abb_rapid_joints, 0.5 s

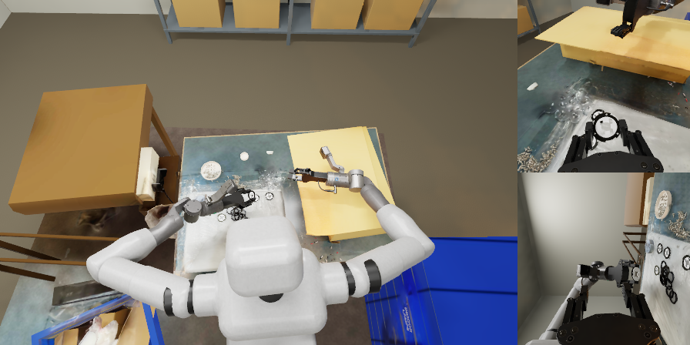R joints 32 57 -52 -78 115 55 45, 433 -142 219, 22 98 3, 7 1 -100, 49. L joints -53 62 87 -108 -62 2 -17, 396 30 134, 32 -86 -39, -92 -38 8, 37. Camera -84 20 1268, 46 -3 -89, -10 -99 -2
T_ROB_R: MoveAbsJ [31.6,56.6,-52.2,-78.3,115.2,54.7,44.7], vmax, fine, tool0;
T_ROB_R: g_MoveTo 49.1;
T_ROB_L: MoveAbsJ [-53.2,62.0,86.9,-107.7,-61.8,1.7,-17.0], vmax, fine, tool0;
T_ROB_L: g_MoveTo 36.7;

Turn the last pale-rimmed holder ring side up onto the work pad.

T_ROB_R: MoveAbsJ [34.0,57.7,-56.1,-78.1,116.2,53.4,46.0], vmax, fine, tool0;
T_ROB_R: g_MoveTo 49.8;
T_ROB_L: MoveAbsJ [-56.0,56.1,84.0,-114.4,-68.2,31.0,0.1], vmax, fine, tool0;
T_ROB_L: g_MoveTo 29.5;
